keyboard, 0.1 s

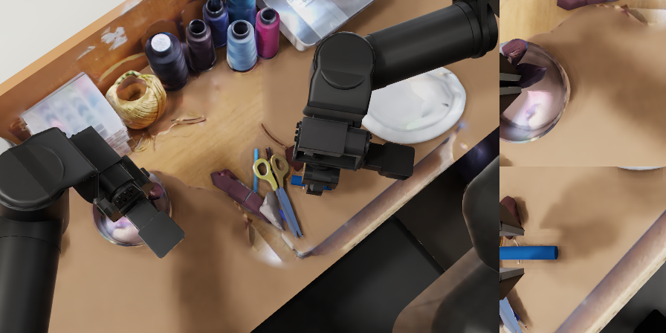R 114 905 232, 0 100 0, -16 1 -99, 33. L -186 849 173, 0 100 0, -72 0 -70, 6. Camera 965, 0 96 26, 100 0 0

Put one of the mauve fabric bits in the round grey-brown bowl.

R> d1 f1 x1 L> a1 f1 x6
